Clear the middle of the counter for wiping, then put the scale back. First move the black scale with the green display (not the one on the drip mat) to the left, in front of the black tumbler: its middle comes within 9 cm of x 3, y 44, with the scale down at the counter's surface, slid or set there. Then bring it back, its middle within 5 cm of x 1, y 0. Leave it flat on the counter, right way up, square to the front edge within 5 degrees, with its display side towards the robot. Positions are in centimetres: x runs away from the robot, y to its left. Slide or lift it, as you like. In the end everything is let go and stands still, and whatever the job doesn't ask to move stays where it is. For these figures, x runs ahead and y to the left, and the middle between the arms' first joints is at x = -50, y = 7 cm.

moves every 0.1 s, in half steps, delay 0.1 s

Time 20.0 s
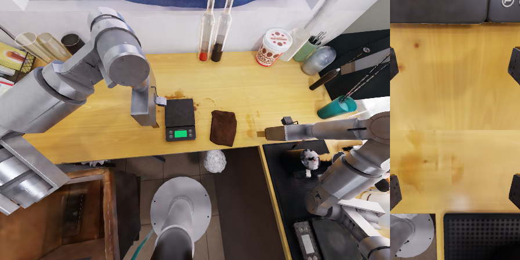C571 R586631290496597526599501511094e608615227 L468625304500600501509501400094e412570257

hold
hold
hold
hold
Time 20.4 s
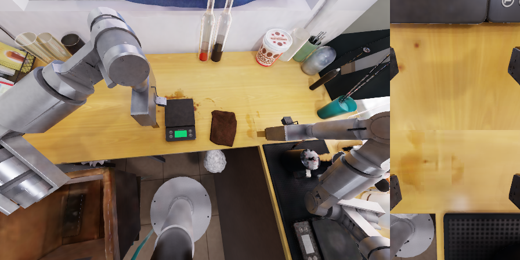C571 R586631290496597526599501511094e608615227 L468625304500600501509501400094e412570257

hold
hold
hold
hold
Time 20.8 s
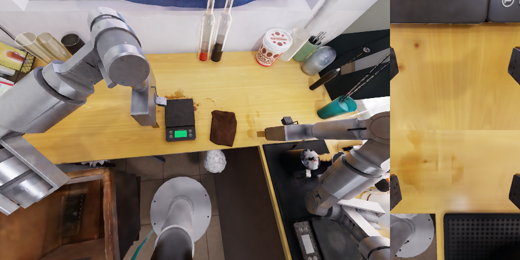C571 R586631290496597526599501511094e608615227 L468625304500600501509501400094e412570257

done
